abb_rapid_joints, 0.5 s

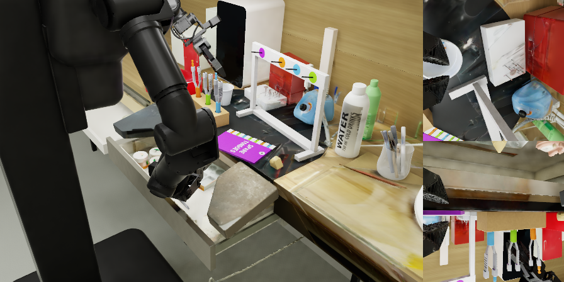R joints -5 -45 85 -89 41 33 -60, 285 -128 4, 87 50 0, 0 0 100, 26. L joints -48 45 -44 -85 80 62 -5, 535 136 123, 31 -61 -73, -46 -77 44, 16. Camera -380 -1075 737, 49 70 -52, 81 -58 -1
T_ROB_R: MoveAbsJ [-5.3,-45.3,84.6,-89.2,40.7,32.7,-60.2], vmax, fine, tool0;
T_ROB_R: g_MoveTo 26.5;
T_ROB_L: MoveAbsJ [-48.5,44.7,-43.8,-84.7,79.9,62.2,-4.9], vmax, fine, tool0;
T_ROB_L: g_MoveTo 16.0;

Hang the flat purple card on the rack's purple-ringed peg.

T_ROB_R: MoveAbsJ [-7.3,-43.7,84.4,-88.2,40.7,32.0,-58.2], vmax, fine, tool0;
T_ROB_R: g_MoveTo 25.8;
T_ROB_L: g_MoveTo 15.6;
